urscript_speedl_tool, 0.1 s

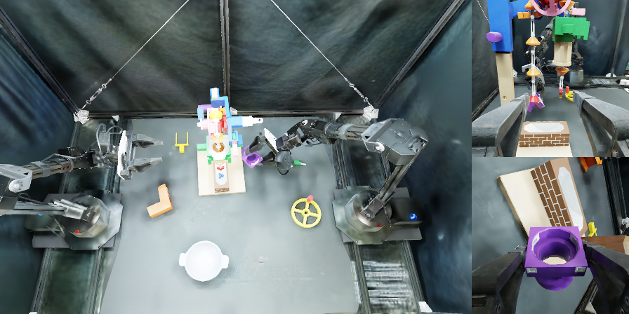R 73 957 447, -79 56 -24, -61 -74 29, 56. L -219 801 394, 98 -19 5, 5 -5 -100, 48. Camera 1043, 1 90 43, 100 -2 0

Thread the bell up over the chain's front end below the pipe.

speedl(in_tool([0.019, -0.018, 0.000, 0.13, 0.05, -0.39]), a=5) # right
rq_move(70) # right
speedl(in_tool([0.000, 0.000, 0.000, 0.00, 0.00, 0.00]), a=5) # left
rq_move(52) # left
